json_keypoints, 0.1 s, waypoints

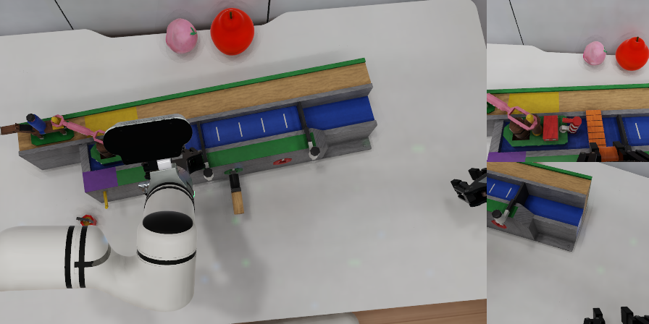R 291 -315 171, 32 14 -94, 41 -91 0, 28. L 388 130 165, 54 4 -84, 8 -100 0, 22. Camera 165 48 932, 25 -3 -97, -12 -99 0
{"right": {"points": [252.6, -332.8, 283.6, 281.1, -293.7, 171.2, 300.9, -337.3, 171.3]}, "left": {"points": [323.0, 124.7, 266.0, 390.0, 109.2, 165.4, 386.5, 151.1, 165.4]}}

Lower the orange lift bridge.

{"right": {"points": [253.2, -333.1, 283.9, 281.7, -294.1, 171.5, 301.4, -337.3, 171.5]}, "left": {"points": [324.8, 123.6, 265.8, 392.0, 109.8, 165.3, 388.4, 150.0, 165.5]}}
